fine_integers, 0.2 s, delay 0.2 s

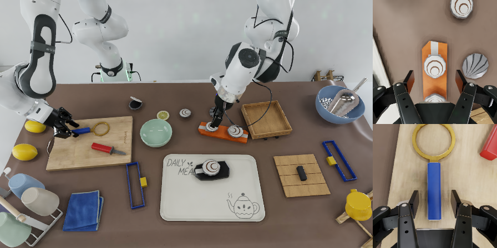R 456 -492 42, -8 46 -88, 98 18 1, 50. L 448 99 91, -5 -20 -98, -96 27 0, 73. Camera 1044 -44 891, -58 3 -81, 3 100 1
45643,-49152,4205,-17515,-21074,-4427,5004,44803,9854,9054,17942,-23636,1938,7305

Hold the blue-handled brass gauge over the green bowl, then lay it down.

45628,-49176,4127,-17517,-21066,-4402,940,44787,9863,9054,17936,-23630,1934,7250
